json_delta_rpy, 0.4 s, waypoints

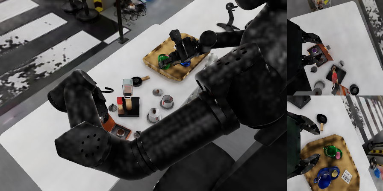R 449 -240 80, 51 -9 -86, -40 -90 -14, 83. L 443 307 145, 18 -2 -98, -35 -93 -5, 42. Camera 5 535 918, 38 -48 -79, -78 -62 0

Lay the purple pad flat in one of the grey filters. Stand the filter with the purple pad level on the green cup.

{"right": {"position": {"x": -90.2, "y": 92.4, "z": 1.4}, "rotation": {"roll": -7.0, "pitch": -18.4, "yaw": 31.0}}, "left": {"position": {"x": -48.4, "y": 4.0, "z": -34.8}, "rotation": {"roll": 2.0, "pitch": 6.8, "yaw": -37.9}, "grip": 0.51}}
